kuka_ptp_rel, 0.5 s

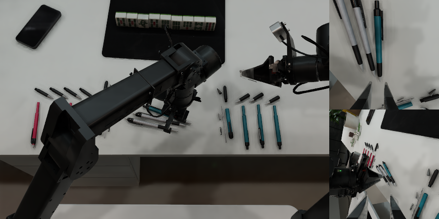R joints -7 103 79 -60 -60 -17, 361 -196 172, 16 85 -50, 31 -53 -79, 29. L joints -48 133 119 -74 -2 -116, 311 -38 71, 2 -1 -100, 92 -38 3, 15. Camera 0 1 850, 37 0 -93, 0 -100 0

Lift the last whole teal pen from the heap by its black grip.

R: PTP_REL {A1 -0.46, A2 0.52, A3 0.57, A4 -1.17, A5 -0.17, A6 -1.18}
R: GRIP(29.5)
L: PTP_REL {A1 0.00, A2 0.81, A3 1.16, A4 -0.48, A5 0.45, A6 -0.40}
L: GRIP(15.2)
